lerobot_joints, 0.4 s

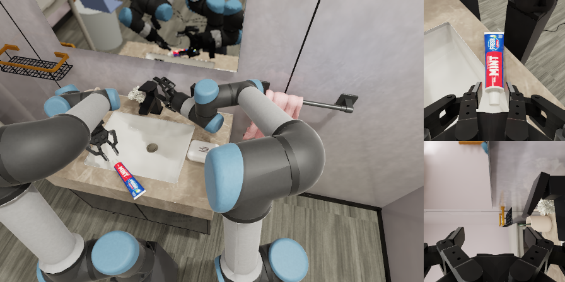R joints -165 -72 97 -25 51 -90, 578 209 278, 58 82 0, 0 0 -100, 85. L joints -166 -72 104 -86 -108 -203, 379 403 87, -47 -44 -76, -68 73 0, 34. Camera -104 -26 945, 55 1 -83, 4 -100 1
{"right_j1.pos": -164.5, "right_j2.pos": -71.6, "right_j3.pos": 97.1, "right_j4.pos": -25.3, "right_j5.pos": 50.7, "right_j6.pos": -90.1, "right_grip.pos": 100, "left_j1.pos": -165.9, "left_j2.pos": -71.7, "left_j3.pos": 104.3, "left_j4.pos": -86.2, "left_j5.pos": -108.3, "left_j6.pos": -203.0, "left_grip.pos": 40}

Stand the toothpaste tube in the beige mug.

{"right_j1.pos": -164.5, "right_j2.pos": -71.6, "right_j3.pos": 97.1, "right_j4.pos": -25.3, "right_j5.pos": 50.7, "right_j6.pos": -90.1, "right_grip.pos": 100, "left_j1.pos": -166.0, "left_j2.pos": -71.8, "left_j3.pos": 105.2, "left_j4.pos": -87.1, "left_j5.pos": -108.4, "left_j6.pos": -203.2, "left_grip.pos": 82}
